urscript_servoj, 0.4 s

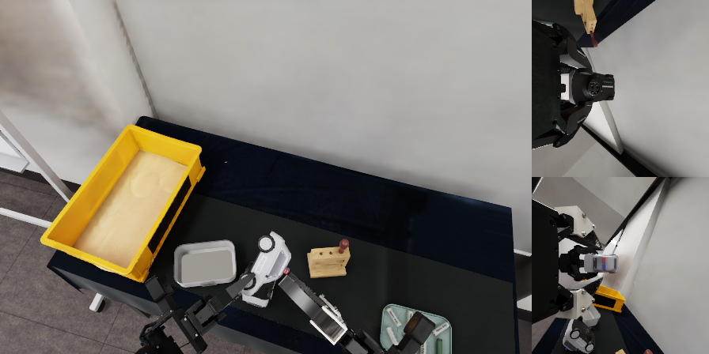R joints -7 -36 51 -81 -92 10 48, 412 58 320, 40 90 18, 38 1 -92, 83. L joints 17 22 -21 -84 88 4 -51, 409 109 320, 76 -57 31, -39 -1 92, 76. Camera 179 20 1058, 51 17 -84, 31 -95 0
servoj([-0.1202, -0.6310, 0.8889, -1.4195, -1.6056, 0.1828, 0.8456]) # right
rq_move(0) # right
servoj([0.2909, 0.3863, -0.3670, -1.4581, 1.5371, 0.0783, -0.8851]) # left
rq_move(20) # left

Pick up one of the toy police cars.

servoj([-0.1066, -0.6498, 0.8831, -1.4280, -1.6099, 0.1767, 0.8579]) # right
rq_move(145) # left
